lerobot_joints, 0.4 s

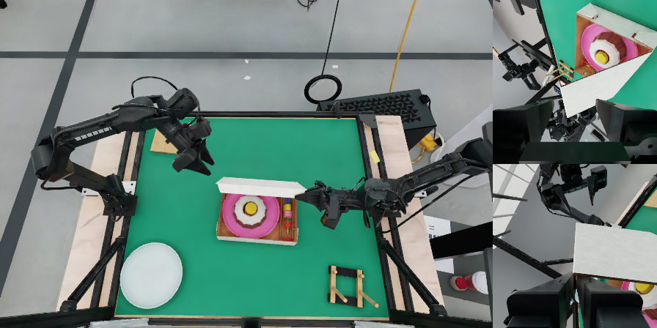R joints 17 59 15 44 19 -123, -41 -129 238, 4 100 1, 55 -1 -83, 3. L joints 28 80 73 -53 48 2, 34 124 266, -50 -64 -58, 77 -3 -63, 57. Camera -284 9 1012, 40 1 -91, 1 -100 -1
{"right_j1.pos": 17.0, "right_j2.pos": 58.7, "right_j3.pos": 15.4, "right_j4.pos": 43.6, "right_j5.pos": 19.4, "right_j6.pos": -123.5, "right_grip.pos": 3, "left_j1.pos": 28.5, "left_j2.pos": 79.7, "left_j3.pos": 73.4, "left_j4.pos": -53.4, "left_j5.pos": 48.0, "left_j6.pos": 1.5, "left_grip.pos": 72}

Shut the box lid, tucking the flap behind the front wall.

{"right_j1.pos": 17.0, "right_j2.pos": 58.7, "right_j3.pos": 15.4, "right_j4.pos": 43.6, "right_j5.pos": 19.4, "right_j6.pos": -123.5, "right_grip.pos": 1, "left_j1.pos": 24.7, "left_j2.pos": 82.5, "left_j3.pos": 74.9, "left_j4.pos": -48.6, "left_j5.pos": 45.9, "left_j6.pos": -3.3, "left_grip.pos": 72}
